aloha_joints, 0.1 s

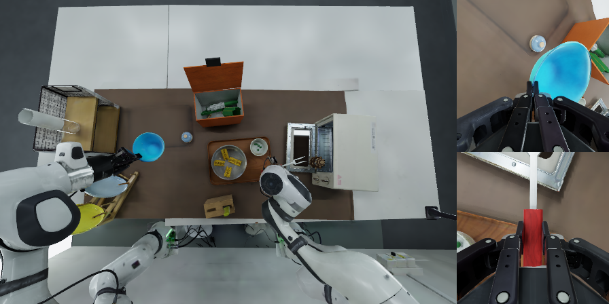R joints 28 -10 -1 -140 -28 123 119, 423 -277 106, 13 -37 -92, -95 -31 -1, 22. L joints 27 -36 -28 -133 -40 112 -27, 468 337 316, 31 -31 -90, 65 -63 44, 3. Camera 435 -17 874, 9 0 -100, 0 -100 0
[0.470, -0.635, -0.485, -2.316, -0.692, 1.961, -0.466, 0.04, 0.494, -0.171, -0.015, -2.449, -0.492, 2.150, 2.070, 0.25]

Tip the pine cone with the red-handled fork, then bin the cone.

[0.470, -0.635, -0.485, -2.316, -0.692, 1.961, -0.466, 0.00, 0.495, -0.256, -0.017, -2.523, -0.471, 2.134, 2.065, 0.00]
